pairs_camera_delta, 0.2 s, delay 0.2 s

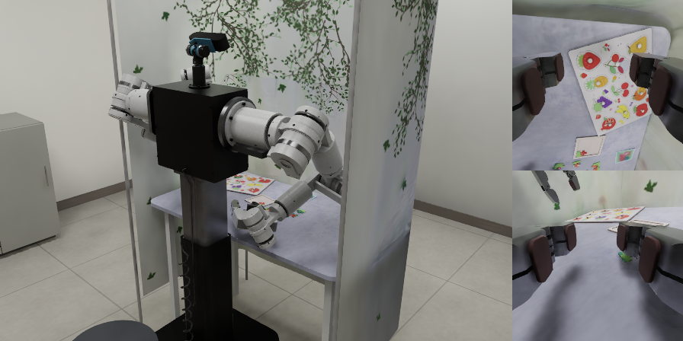R -49 146 1998, -19 -20 96, 96 15 22, 68. L -237 -41 2305, 17 84 52, 64 -49 59, 102. Camera 869, 0 -94 -34

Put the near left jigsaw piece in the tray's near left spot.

R: position x=+48 y=+5 z=+18 rotation rx=+4.3 ry=+3.2 rz=-7.6 | L: position x=+0 y=+0 z=+0 rotation rx=-0.1 ry=+0.0 rz=+0.0
